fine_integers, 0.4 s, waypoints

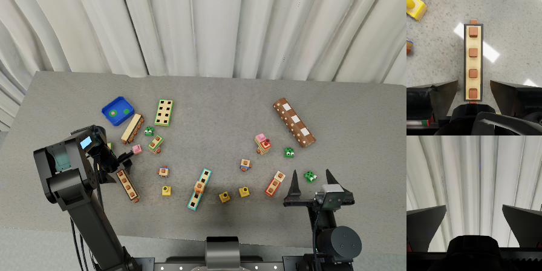R 245 -252 285, 100 0 -3, 0 100 1, 84. L 317 355 40, -22 -16 -96, -57 82 0, 53. Camera 55 30 936, 43 1 -90, -1 -100 -2
24460,-25178,28476,72,16050,143,8420,31735,35488,4028,8558,-27461,1212,5339

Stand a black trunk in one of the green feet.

24460,-25182,28479,73,16049,141,8420,31573,35338,2965,8508,-27521,1191,5276
